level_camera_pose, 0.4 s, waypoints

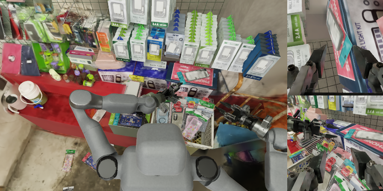R 401 873 413, -67 28 69, 72 2 69, 44. L 222 966 599, 73 30 61, -24 95 -18, 44. Camera 1512, -1 88 48, 100 2 0
R600718353433528569572502569044 L555742400573530561476595482044

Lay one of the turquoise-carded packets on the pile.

L556750405574519564485598488046
